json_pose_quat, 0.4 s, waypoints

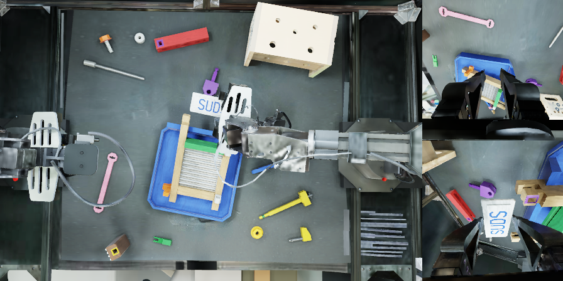R 109 -35 139, 40 19 -90, -91 18 -37, 48. L -6 250 249, 0 -25 -97, 100 0 1, 20. Camera -4 -1 859, 5 -2 -100, 1 -100 2
{"right": {"position": [0.109, -0.035, 0.139], "rotation": [0.220, -0.637, 0.736, -0.063], "gripper": 0.048}, "left": {"position": [-0.006, 0.250, 0.249], "rotation": [0.092, 0.702, 0.700, -0.088], "gripper": 0.020}}

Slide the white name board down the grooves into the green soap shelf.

{"right": {"position": [0.103, -0.034, 0.138], "rotation": [0.220, -0.640, 0.733, -0.062], "gripper": 0.003}, "left": {"position": [-0.005, 0.250, 0.249]}}
